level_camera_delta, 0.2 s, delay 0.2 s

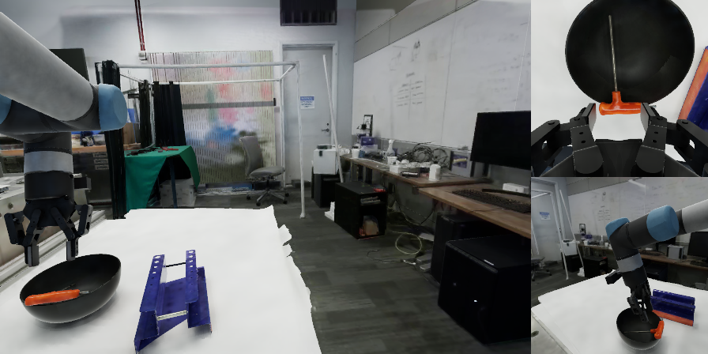R -415 234 454, 10 94 -34, 96 0 29, 51. Camera 367, -1 21 98, 100 4 0

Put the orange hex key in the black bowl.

R496448505501500500534
